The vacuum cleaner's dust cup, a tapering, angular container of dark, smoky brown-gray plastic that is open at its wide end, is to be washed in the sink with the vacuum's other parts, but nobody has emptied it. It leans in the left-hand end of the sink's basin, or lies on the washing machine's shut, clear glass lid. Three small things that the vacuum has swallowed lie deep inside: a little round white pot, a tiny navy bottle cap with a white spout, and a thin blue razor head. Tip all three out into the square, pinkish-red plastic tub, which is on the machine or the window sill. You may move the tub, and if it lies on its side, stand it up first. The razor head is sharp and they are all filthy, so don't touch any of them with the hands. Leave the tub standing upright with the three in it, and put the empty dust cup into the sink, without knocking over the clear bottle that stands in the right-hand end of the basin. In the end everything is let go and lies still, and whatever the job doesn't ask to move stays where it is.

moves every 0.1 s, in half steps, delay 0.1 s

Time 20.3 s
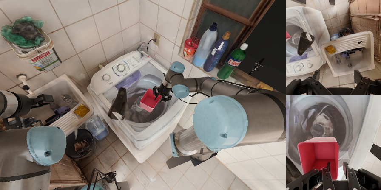C558 R527709369476597491583516446036 L398623311482589543409502458087

R487262460533540491500
R493256439535542493500
R497276427533538498500
R501324432525530500500
R502382449517520501500
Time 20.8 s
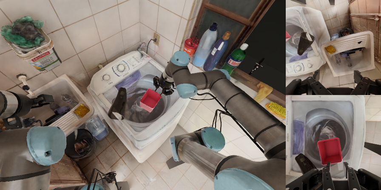C558 R525673362481597513571523433036 L398623311482589543409502458087

R501432466511512501500
R502466480506506500500
R501484489
R500494494
R499498498
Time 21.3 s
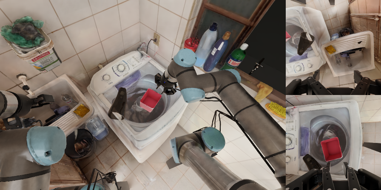C558 R526665358482597519567526431036 L398623311482589543409502458087

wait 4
L501500504
L504502518496502499500
L511506539489506497500
L518510568482510497500
L529518596475514495500
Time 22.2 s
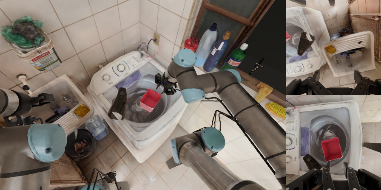C558 R526665358482596519567526431036 L399624313483589541409501459087

L539528624468518494500
L550542648462522493500
L562560671457524491500
L574580688453528490500
L588602703449530492500
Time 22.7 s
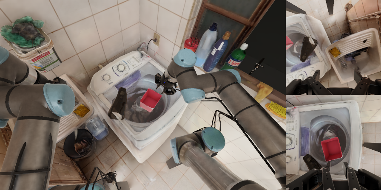C558 R526665358482596519567526431036 L406629335490596525405498469087

L600628709444530491500
L580606661458524493500
L588626660456524493500
L598648659454524494500
L616680666448526494500
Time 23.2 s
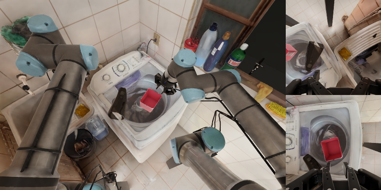C558 R526665358482596519567526431036 L419647363495600501401496484087

L595650629458520495500
L604670624456522495500
L609688614454522494500
L618714611452522495500
L594674583461518496500
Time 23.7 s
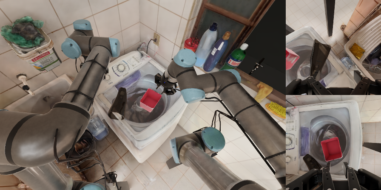C558 R526665358482596519567526431036 L435673383497597477400496496087

L597684571461518496500
L595686557463516497500
L598694548461516498500
L594694537463516497500
L584678525466514499500
